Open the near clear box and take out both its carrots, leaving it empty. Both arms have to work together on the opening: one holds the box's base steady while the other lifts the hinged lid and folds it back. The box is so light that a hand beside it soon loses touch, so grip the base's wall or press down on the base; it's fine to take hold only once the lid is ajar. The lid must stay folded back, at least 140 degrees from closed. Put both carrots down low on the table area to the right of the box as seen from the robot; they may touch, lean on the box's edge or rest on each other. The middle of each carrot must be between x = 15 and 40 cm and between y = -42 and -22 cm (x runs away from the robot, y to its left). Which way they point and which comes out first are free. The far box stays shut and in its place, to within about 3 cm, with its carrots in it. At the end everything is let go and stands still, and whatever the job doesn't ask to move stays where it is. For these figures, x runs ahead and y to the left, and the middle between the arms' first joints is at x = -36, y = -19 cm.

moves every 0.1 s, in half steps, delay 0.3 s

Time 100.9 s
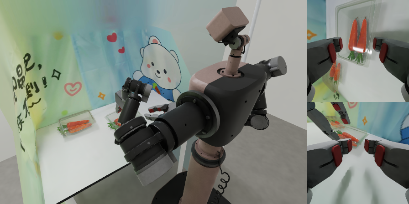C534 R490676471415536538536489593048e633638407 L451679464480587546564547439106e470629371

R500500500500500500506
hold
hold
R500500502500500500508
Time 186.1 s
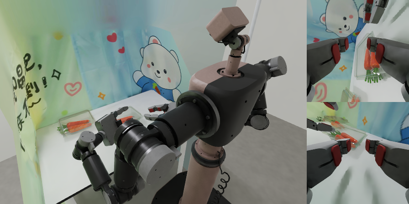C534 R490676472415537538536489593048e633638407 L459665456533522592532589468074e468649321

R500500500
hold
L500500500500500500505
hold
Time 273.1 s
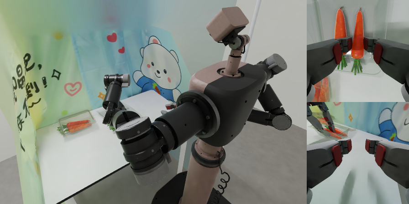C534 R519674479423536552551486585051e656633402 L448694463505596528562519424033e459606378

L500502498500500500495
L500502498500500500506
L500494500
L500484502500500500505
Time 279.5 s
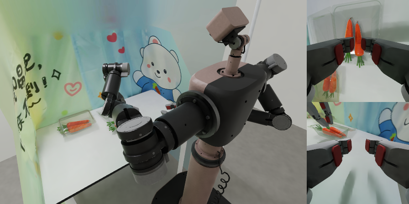C534 R519674479423536552551486585051e656633402 L448680464505596527561519423023e459597380

hold
L500500500500500500507
hold
hold
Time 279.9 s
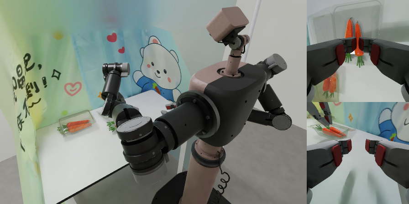C534 R519674479423536552551486585051e656633402 L448680464505596527561519423030e459597380

L500500500500500500506
hold
hold
L500500500500500500507
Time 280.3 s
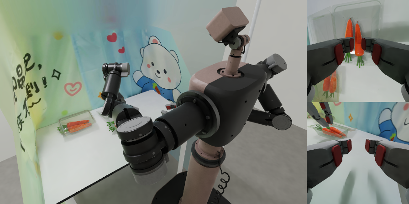C534 R519674479423536552551486585051e656633402 L448680464505596527561519423029e459597380

hold
hold
L500500500500500500505
L500500500500500500507
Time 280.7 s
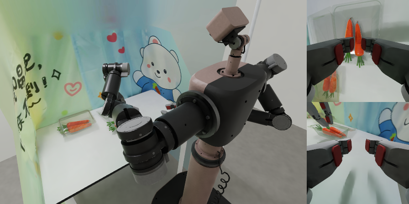C534 R519674479423536552551486585051e656633402 L448680464505596527561519423021e459597380

hold
hold
L500500500500500500508
hold
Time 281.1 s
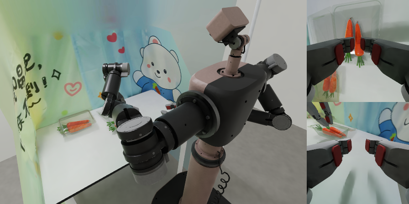C534 R519674479423536552551486585051e656633402 L448680464505596527561519423020e459597380

hold
L500500500500500500508
hold
hold
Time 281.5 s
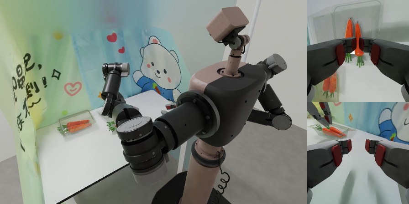C534 R519674479423536552551486585051e656633402 L448680464505596527561519423024e459597380

L500500500500500500507
hold
hold
L500500500500500500507
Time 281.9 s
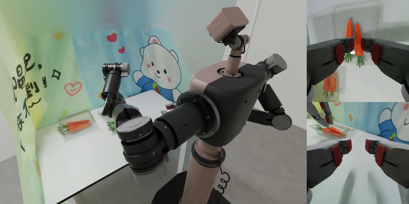C534 R519674479423536552551486585051e656633402 L448680464505596527561519423028e459597380

hold
hold
L500500500500500500507
hold
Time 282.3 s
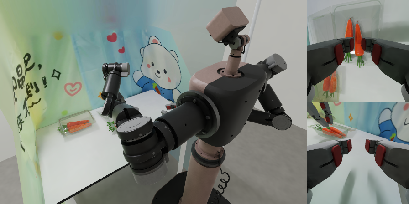C534 R519674479423536552551486585051e656633402 L448680464505596527561519423024e459597380

hold
L500500500500500500506
hold
hold
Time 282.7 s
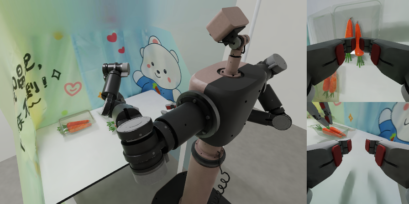C534 R519674479423536552551486585051e656633402 L448680464505596527561519423023e459597380

L500500500500500500505
L500500500500500500507
hold
hold
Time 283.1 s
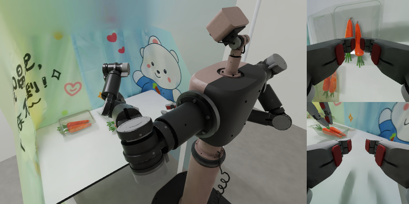C534 R519674479423536552551486585051e656633402 L448680464505596527561519423026e459597380

L500500500500500500508
hold
hold
L500500500500500500509
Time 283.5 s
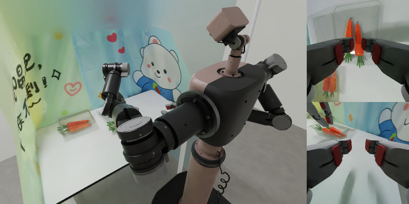C534 R519674479423536552551486585051e656633402 L448680464505596527561519423025e459597380

hold
hold
L500500500500500500510
hold
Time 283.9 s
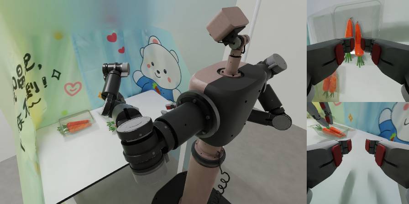C534 R519674479423536552551486585051e656633402 L448680464505596527561519423017e459597380

hold
L500500500500500500508
hold
hold
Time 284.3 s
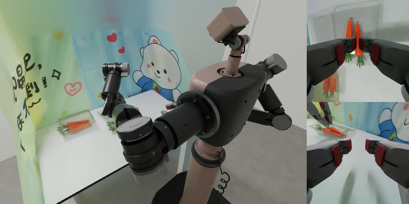C534 R519674479423536552551486585051e656633402 L448680464505596527561519423030e459597380

L500500500500500500507
hold
hold
L500500500500500500507
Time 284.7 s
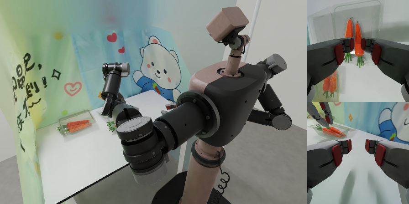C534 R519674479423536552551486585051e656633402 L448680464505596527561519423029e459597380

hold
hold
L502500500500500500506
hold
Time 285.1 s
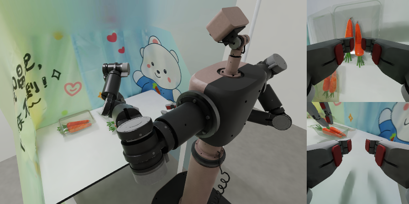C534 R519674479423536552551486585051e656633402 L448680464505596527561519423020e459597380

hold
L500500500500500500506
L500500500500500500507
hold
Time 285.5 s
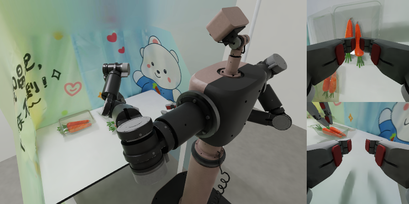C534 R519674479423536552551486585051e656633402 L449680464505596528562519423022e459597380

L500500500500500500505
L500500500500500500506
hold
hold
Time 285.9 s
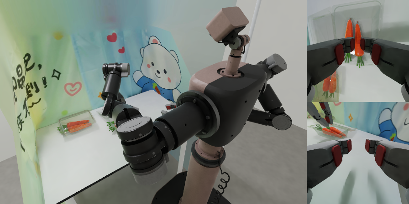C534 R519674479423536552551486585051e656633402 L449680464505596528562519423027e459597380

L500500500500500500508
hold
hold
L500500500500500500507
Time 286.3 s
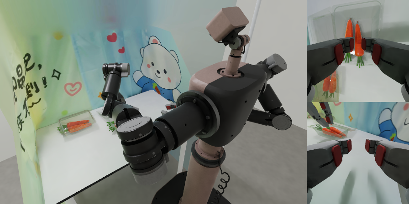C534 R519674479423536552551486585051e656633402 L449680464505596528562519423023e459597380

hold
hold
L500500500500500500509
hold
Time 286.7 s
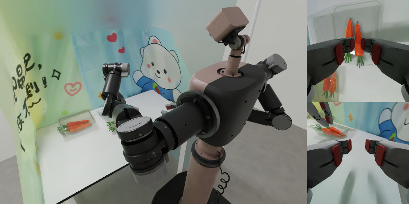C534 R519674479423536552551486585051e656633402 L449680464505596528562519423022e459597380

hold
L500500500500500500506
L500500500500500500505
hold
